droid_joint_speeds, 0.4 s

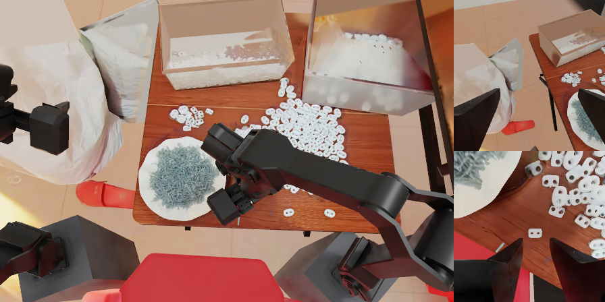R joints 9 91 54 -53 0 19, 144 -101 39, -1 -1 -100, 59 -81 1, 29. L joints 51 45 64 -60 -1 1, 221 253 280, 73 -18 -65, -26 -96 -3, 86. Camera -34 -50 774, 35 1 -94, 5 -100 1

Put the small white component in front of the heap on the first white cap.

[0.00, 0.07, -0.09, 0.17, 0.00, 0.00, 0.65, 0.00, 0.00, 0.00, 0.00, 0.00, 0.00, 0.00]
